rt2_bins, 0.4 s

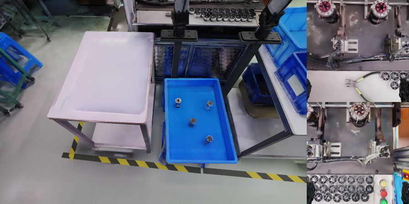R 280 -171 305, 48 -2 -88, 0 -100 2, 94. L 275 266 310, 48 0 -88, 1 -100 1, 94. Camera -795 282 607, 50 7 -87, 8 -100 -3

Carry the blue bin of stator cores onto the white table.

0 103 152 116 125 128 160 0 112 151 114 127 132 154 0
